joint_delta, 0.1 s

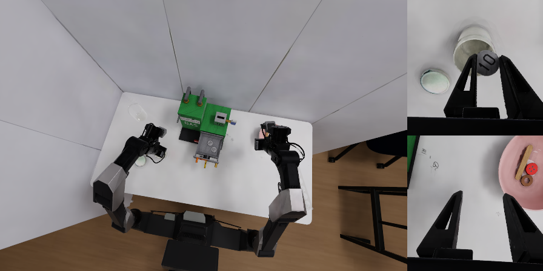R joints 9 126 -128 60 1 -2, 475 -257 177, 48 9 -87, 19 -98 0, 42. L joints -15 117 -98 59 -1 1, 365 231 109, 17 -6 -98, -28 -96 2, 27. Camera 235 -16 952, 27 4 -96, 16 -99 0

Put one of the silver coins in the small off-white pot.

R500500500500500500501 L508490522491503497488
